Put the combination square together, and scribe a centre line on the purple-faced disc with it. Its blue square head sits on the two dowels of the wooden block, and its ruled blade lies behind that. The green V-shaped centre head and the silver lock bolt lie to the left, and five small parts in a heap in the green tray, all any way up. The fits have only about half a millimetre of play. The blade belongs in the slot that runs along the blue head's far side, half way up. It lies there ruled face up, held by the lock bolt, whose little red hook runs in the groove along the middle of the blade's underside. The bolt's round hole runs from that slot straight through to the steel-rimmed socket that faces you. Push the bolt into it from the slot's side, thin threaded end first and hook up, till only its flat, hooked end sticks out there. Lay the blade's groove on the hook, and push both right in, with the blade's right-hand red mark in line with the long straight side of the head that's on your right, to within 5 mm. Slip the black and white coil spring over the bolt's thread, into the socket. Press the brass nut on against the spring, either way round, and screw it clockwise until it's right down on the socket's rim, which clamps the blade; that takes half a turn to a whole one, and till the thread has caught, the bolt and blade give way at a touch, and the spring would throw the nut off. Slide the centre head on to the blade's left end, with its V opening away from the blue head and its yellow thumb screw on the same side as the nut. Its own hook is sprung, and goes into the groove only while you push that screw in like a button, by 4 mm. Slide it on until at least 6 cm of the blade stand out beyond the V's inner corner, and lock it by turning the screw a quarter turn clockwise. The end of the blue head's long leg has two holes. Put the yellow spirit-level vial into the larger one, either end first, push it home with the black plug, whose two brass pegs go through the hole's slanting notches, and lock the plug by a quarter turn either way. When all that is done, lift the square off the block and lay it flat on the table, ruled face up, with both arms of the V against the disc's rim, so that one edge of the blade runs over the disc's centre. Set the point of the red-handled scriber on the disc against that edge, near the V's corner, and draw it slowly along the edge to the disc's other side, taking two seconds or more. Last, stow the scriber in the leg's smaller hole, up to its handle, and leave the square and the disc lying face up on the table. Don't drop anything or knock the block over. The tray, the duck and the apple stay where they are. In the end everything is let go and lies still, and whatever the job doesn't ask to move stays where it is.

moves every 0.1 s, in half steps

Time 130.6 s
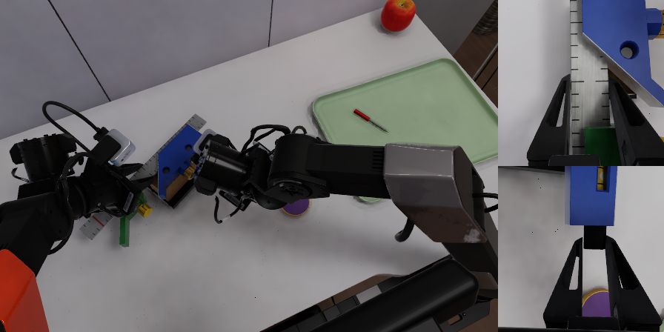C565 R495653318474584547560476576018 L453654316545569557578500438030

R499496502470502526490
R499496502470502526490
R499498502472502527490
R499498502472502527490
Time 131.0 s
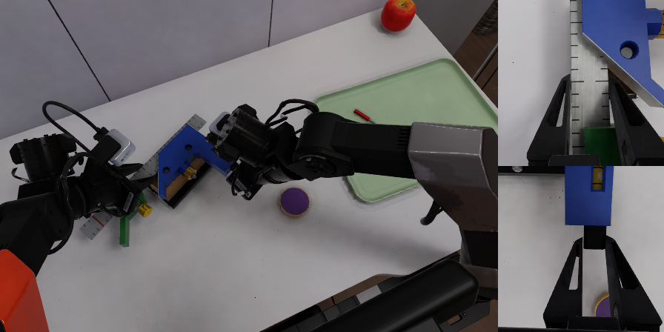C565 R495653318459586529563503578018 L453654316545569557578500438030

R499496502470502526490
R499496502470500526490
R499496502471500524490
R499498502471502524490
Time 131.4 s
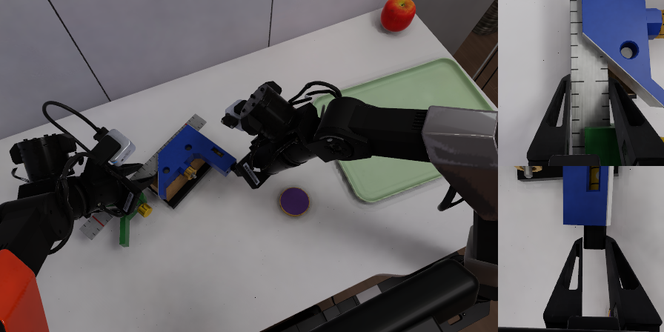C565 R495653318444583510560531574018 L453654316545569557578500438030

R497496501472502527490
R499496502472502527490
R499496502473500525490
R500498500473500525490
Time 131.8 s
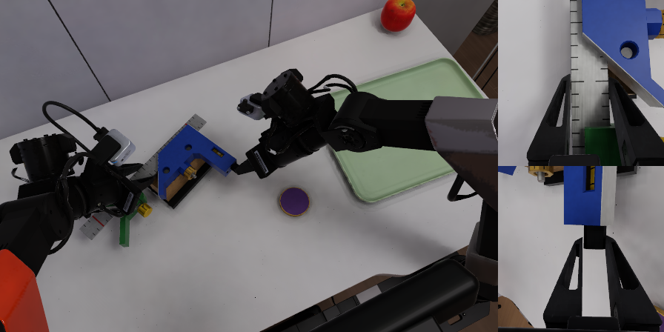C565 R495653318431572494552556565018 L453654316545569557578500438030

R498498499471502524490
R497500501471502524490
R499504502471500524490
R500502500471500524490
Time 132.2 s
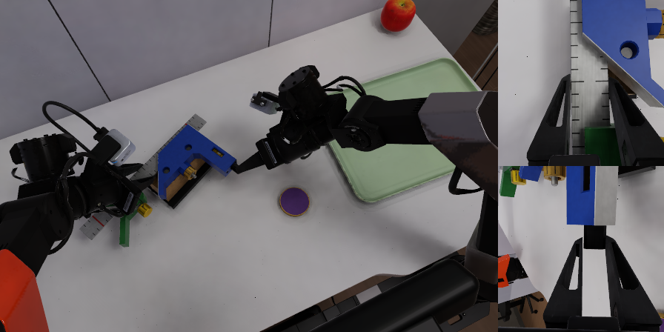C565 R495653318419556481541576550018 L453654316545569557578500438030

R500504500471500524490
R500502500471500524490
R501504498471500524490
R501504498485500513490
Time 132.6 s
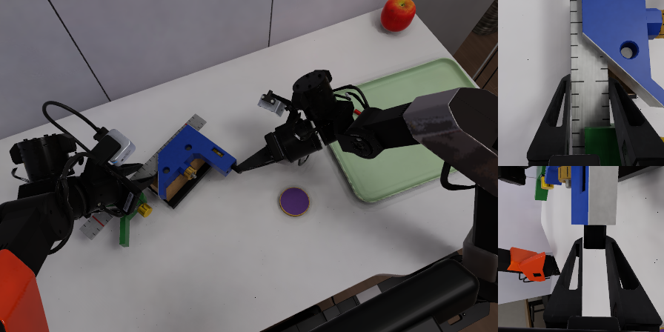C565 R495653317412537472528590533018 L453654316545569557578500438030

R500504500
hold
hold
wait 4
R500502500498500499515
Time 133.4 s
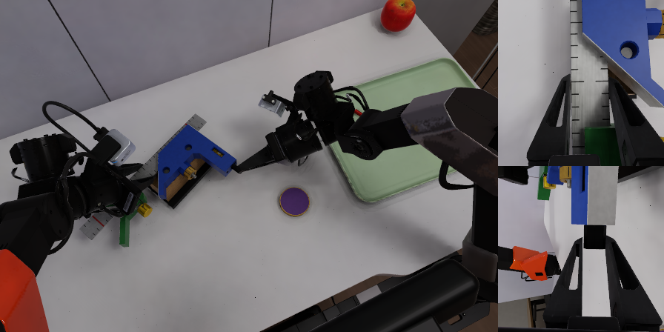C565 R495653317411536471527591533019 L453654316545569557578500438030

R500502500498500499515
R498500499500500500510
hold
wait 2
R521488483498504499500
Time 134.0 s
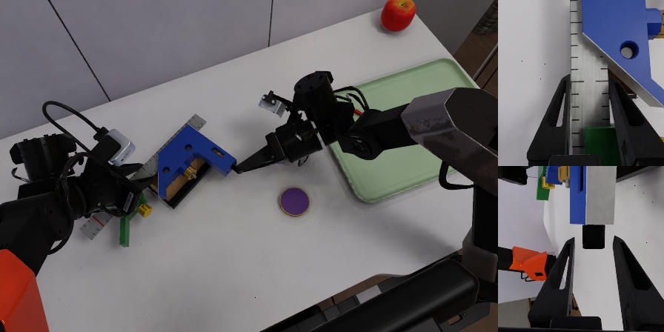C565 R495654317411537472528591532031 L453654316545569557578500438030

R543476465495508496500
R532476477489516491500
R507480499483522488500
R499492517480524486500
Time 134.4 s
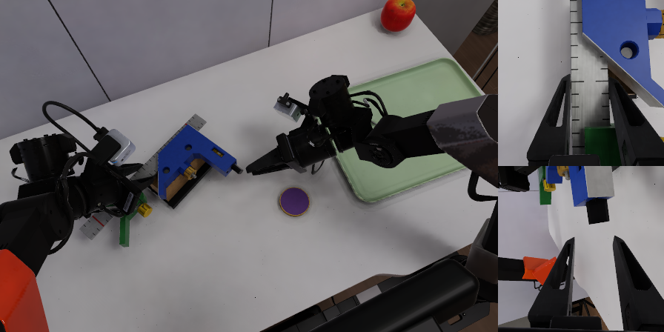C565 R500651316411542480538591518031 L453654316545569557578500438030

R503500523478526486500
R507500527478528486500
R512500527479526484500
R514496531478526486500
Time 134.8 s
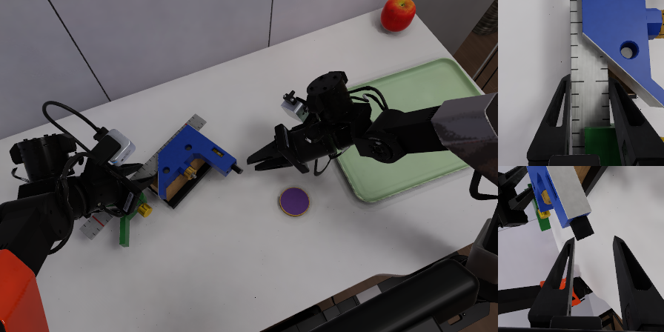C565 R501653320414550488550586493031 L453654316545569557578500438030

R518496537478528486500
R522498539480530486500
R524496539480530486500
R528496539479530488500
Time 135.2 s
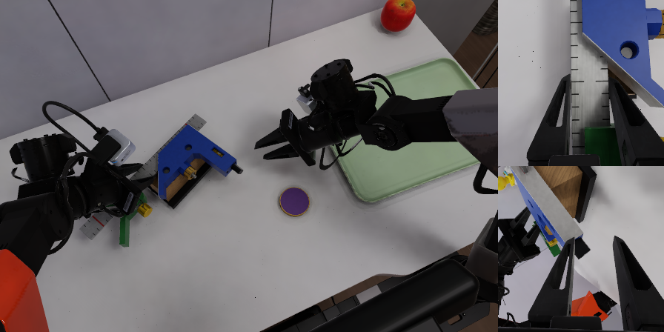C565 R505653328418557497555577468031 L453654316545569557578500438030

R531496543479530488500
R533500544480530486500
R535502544478530486500
R537502543479530488500
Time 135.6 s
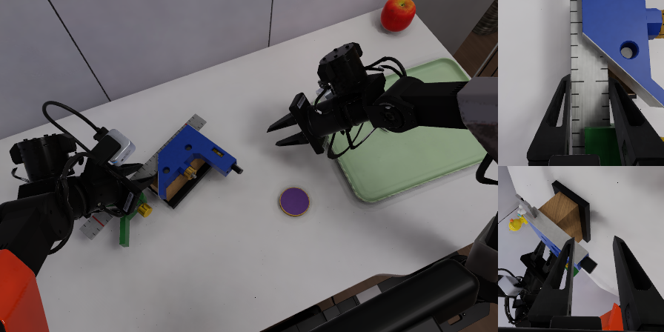C565 R512653336424565505553565445031 L453654316545569557578500438030

R539500544479530488500
R540502542480532486500
R539502544480532486500
R541502541480530486492
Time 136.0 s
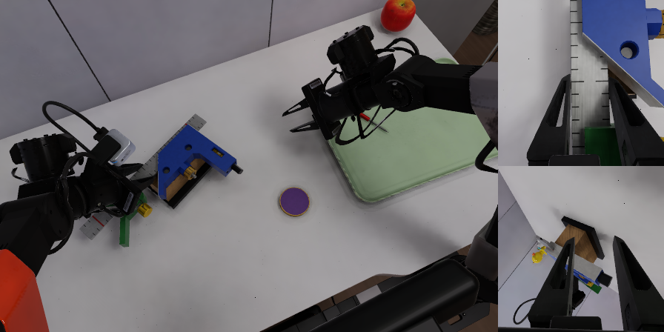C565 R520653344432573510544551426029 L453654316545569557578500438030

R544504542480532486492
R545504541480532486495
R543502540482532487500
R544504538482534487500
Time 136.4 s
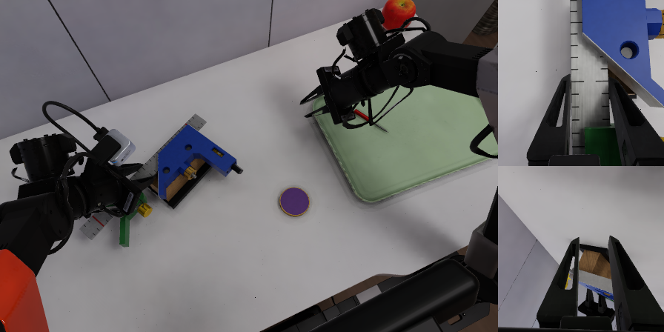C565 R528654351442581514528535411023 L453654316545569557578500438030

R545504536482532487500
R545504532482532487500
R545504532482534487500
R544506529482534485500
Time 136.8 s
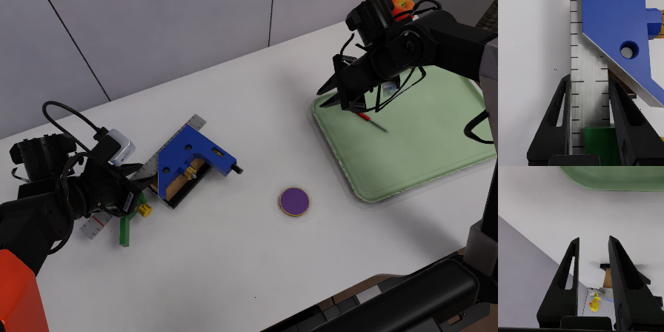C565 R537654357454587515508521403023 L453654316545569557578500438030

R545506527482532485500
R543506522482532485500
R543508522482534485500
R541508516484534486500
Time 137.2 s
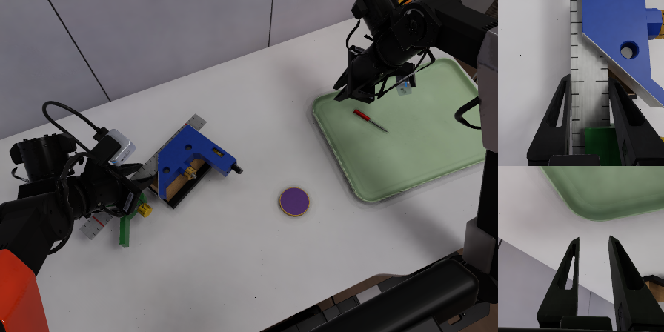C565 R546655361466593514486509401023 L453654316545569557578500438030

R540508514485532484500
R540508509485532484500
R536508508485534484500
R535510501486534483500
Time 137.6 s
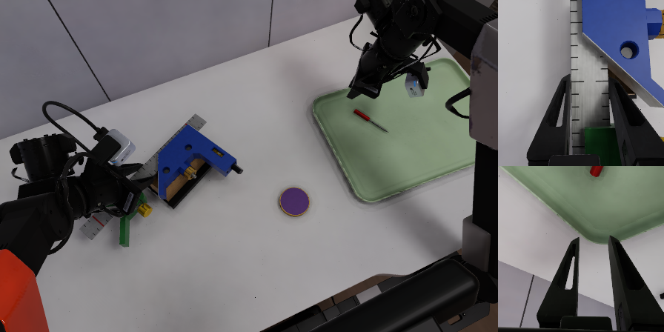C565 R553656362480597510463502407023 L453654316545569557578500438030

R532510497486532483500
R528510491486530483500
R523510488488528483500
R513508491492518490500
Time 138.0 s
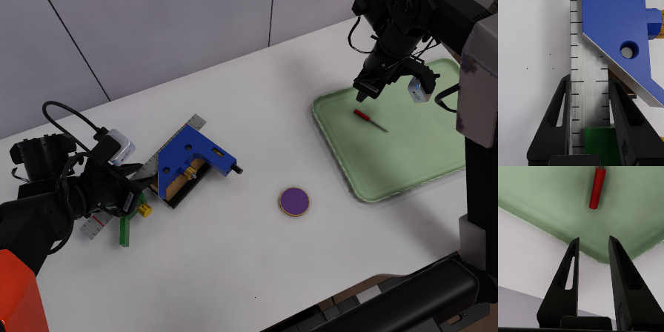C565 R559657361493600505444500417023 L453654316545569557578500438030

R508510493494510493500
R508512493494508493500
R507512490494508493500
R505514489494510493500
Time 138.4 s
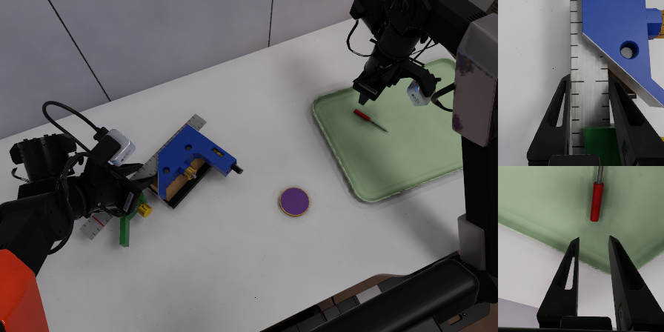C565 R561659360497600502438500422023 L453654316545569557578500438030

R505512489494510493500
R505512489496506494500
R501508494
R497502497
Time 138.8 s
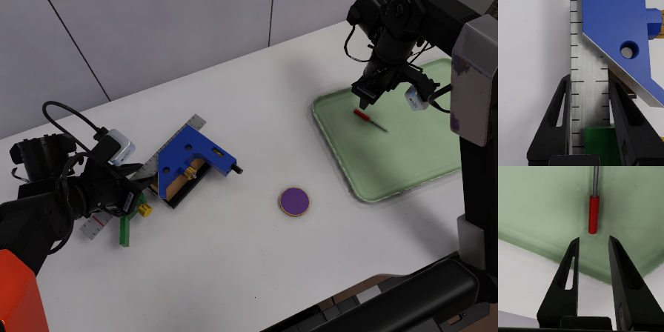C565 R562661358501600499434500424023 L453654316545569557578500438030

hold
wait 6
R503516499501498503500
R505528498
R509528495500500504500
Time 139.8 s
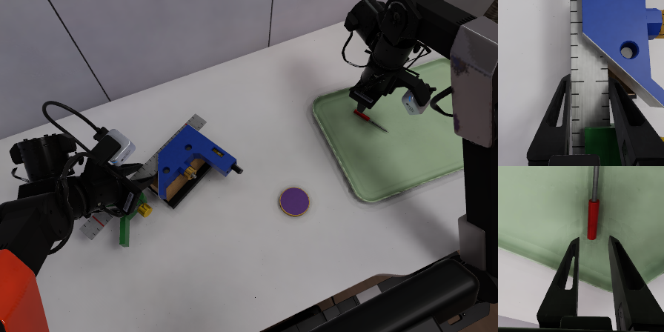C565 R561665358500600500435500424023 L453654316545569557578500438030

R505520498
R504514500
R504514500
R504512500
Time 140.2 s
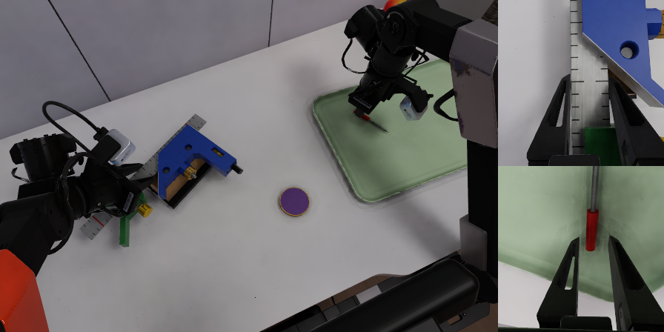C565 R561668358499600501435500424023 L453654316545569557578500438030

R504512502
R504512502
R504510502
R504506502
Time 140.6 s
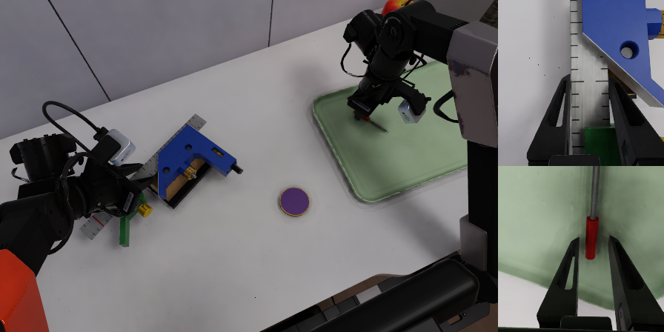C565 R561670357499600501435500424023 L453654316545569557578500438030

R504502502500500500477
R504502502500500500477
R504500502499500502491
R502500501499500502492
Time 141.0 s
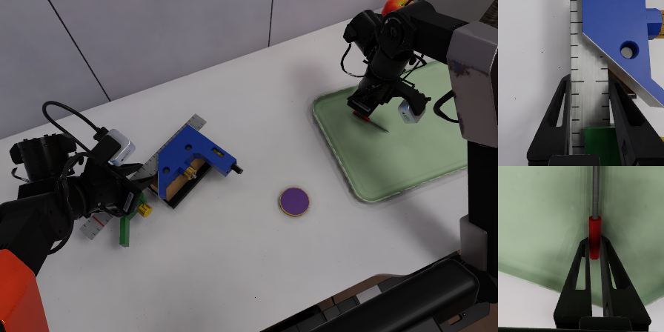C565 R561670358499600501435500424009 L453654316545569557578500438030

R504500502500500500492
R502500501500500500492
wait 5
R504454500504494502492
R510410498507486503492
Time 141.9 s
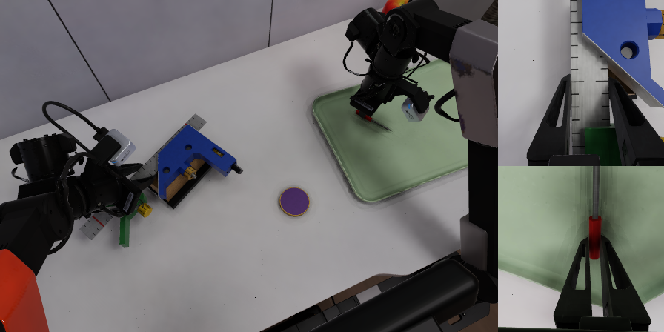C565 R563667357499600500438499421009 L453654316545569557578500438030

R542398491511478505492
R569410479509472504492
R583442472504478500492
R574466472500482500492
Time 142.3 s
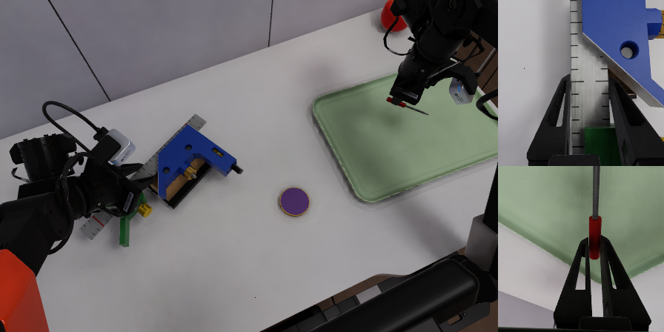C565 R575652354497600504455503411009 L453654316545569557578500438030

R570480473498484499492
R543488482500492500492
R543500482497492501492
R556506479494484499492
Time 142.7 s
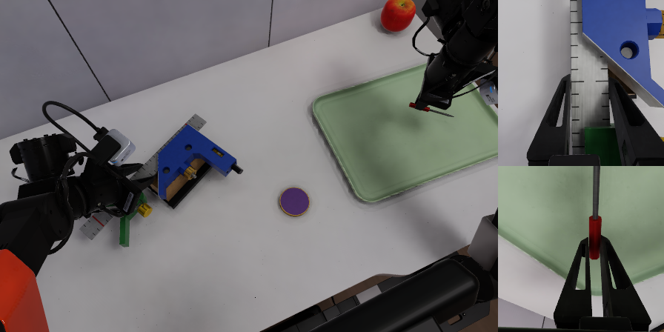C565 R586652350497600501465500406009 L453654316545569557578500438030

R573510476490486498492
R545506483494492499492
R536520484491490500492
R539534483487482500492
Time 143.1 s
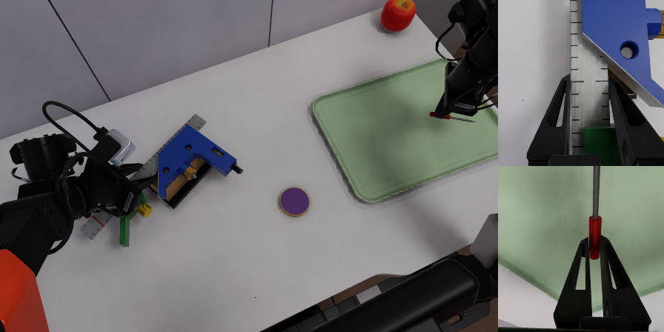C565 R596655346498600495475495403009 L453654316545569557578500438030

R544538485484486501492
R528528491488492501492
R511530496493496501492
R503532499495496502492
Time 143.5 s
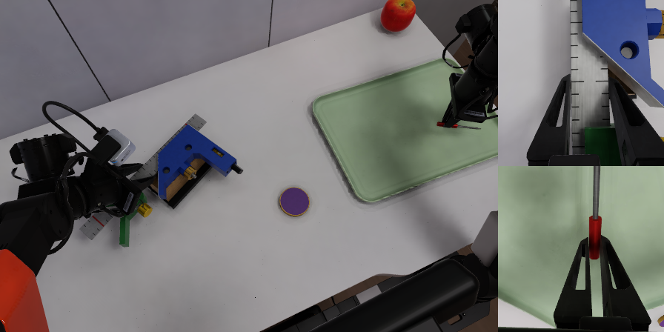C565 R601661345498599489481488402009 L453654316545569557578500438030

R502530496493496501492
R503526497493496501492
R501522498
R500518500
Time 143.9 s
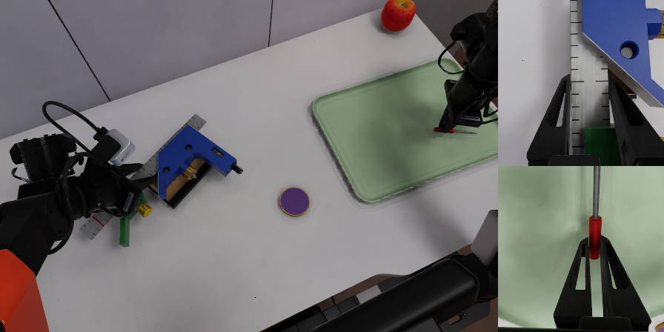C565 R601665344498599485483485402009 L453654316545569557578500438030

R501516498497498501492
R501516498
R502518501496498500492
R500512500
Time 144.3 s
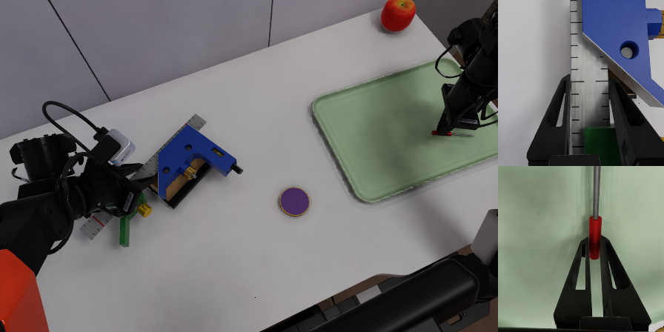C565 R602668344498599483485483403009 L453654316545569557578500438030

R500506500
hold
hold
hold
R498504499
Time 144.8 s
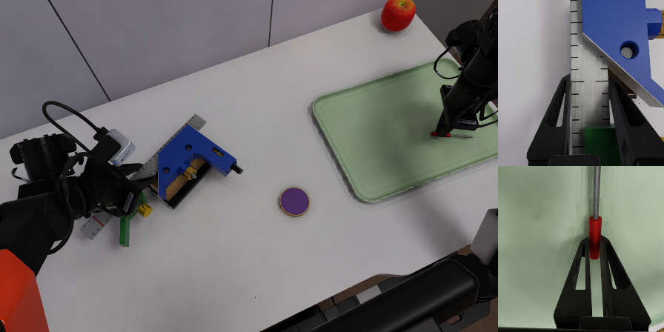C565 R602669344498598483485483403009 L453654316545569557578500438030

R498508499
R498510499
R500510500
R500510500
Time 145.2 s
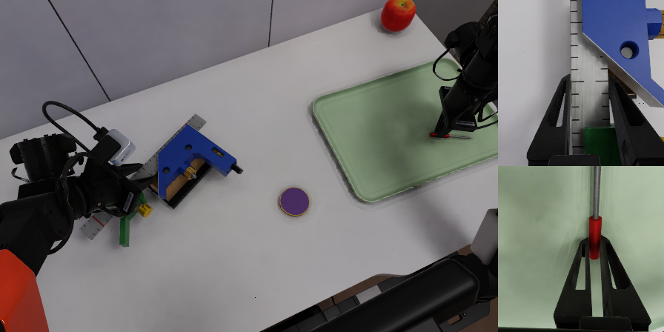C565 R602670344498599483485483403009 L453654316545569557578500438030

R498512499
R498508499
R500500500
hold
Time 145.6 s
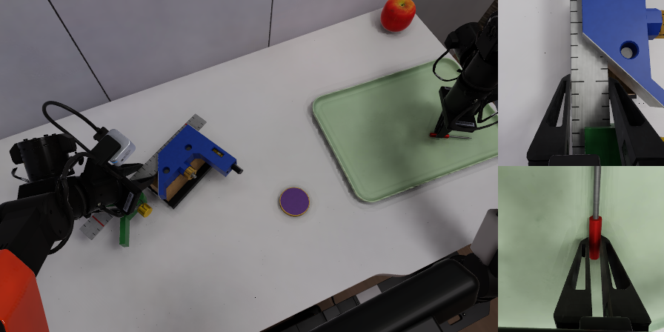C565 R602670344498599484485484402009 L453654316545569557578500438030

hold
hold
hold
R500502500500500500514
R500502500500500500512
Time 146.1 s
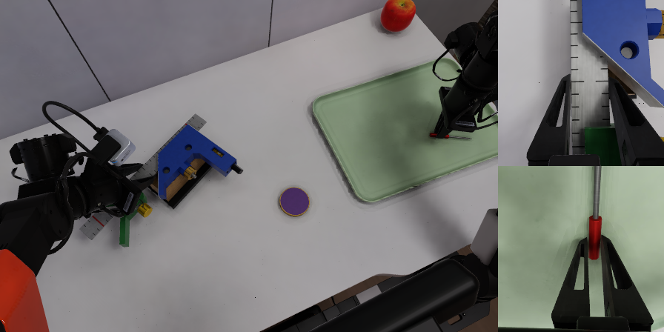C565 R602670344498599483485483403015 L453654316545569557578500438030

R500502500500500500508
R500502504
R500502504
R500502504
R502460510
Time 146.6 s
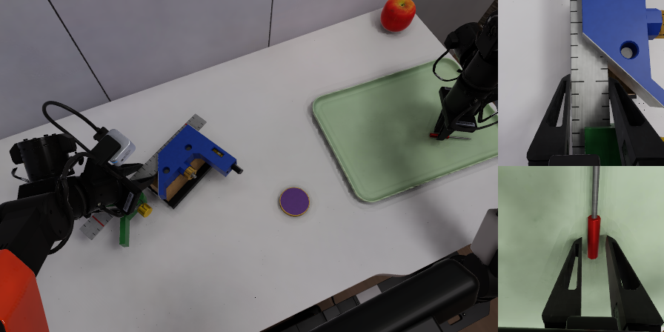C565 R602669344497598482485482403019 L453654316545569557578500438030

R503420517503500499500
R500426513505498485500
R497450507507496470500
R486466496502494466500
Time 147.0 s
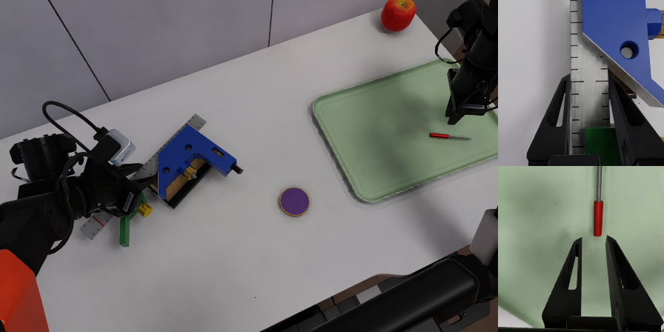C565 R603659347511598485483487402019 L453654316545569557578500438030

R483470494502492466500
R483476494504492467500
R482482492502492468500
R483490488500492467500
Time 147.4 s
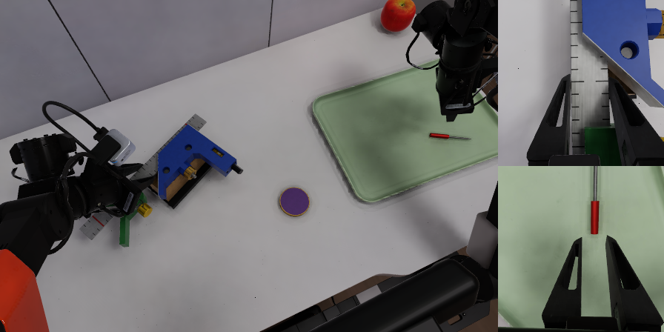C565 R600655346536593489485494401019 L453654316545569557578500438030

R483496488501492465500
R488502488501492465500
R490508489500492467500
R499514488499496478500
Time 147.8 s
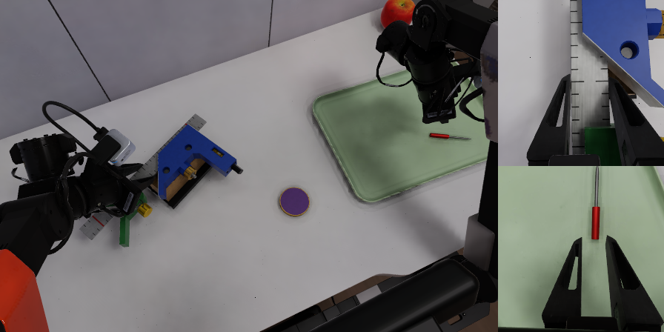C565 R598656345556583493488499401019 L453654316545569557578500438030

R500516491497496488500
R505514494500498491500
R504510495501500494500
R502510495499500493500
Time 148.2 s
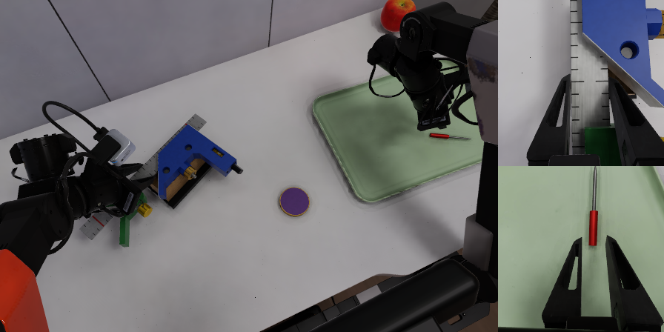C565 R599659345561579492488500401019 L453654316545569557578500438030

R502510496501498494500
R502510496501498494500
R501502494
R500498496
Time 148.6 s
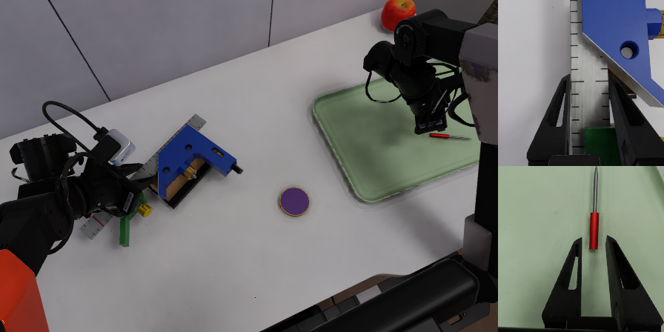C565 R600661345563577493488500401019 L453654316545569557578500438030

R499496497
R499496497
R499496497
R499494497
R499496497
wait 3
R506514496498500499507
R510526493498502499507
R511528494
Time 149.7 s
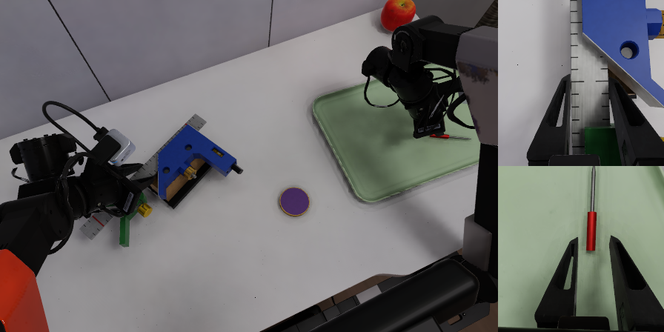C565 R600664344564577493489500401025 L453654316545569557578500438030

R508516497
R509514500
R508516502
R509516500
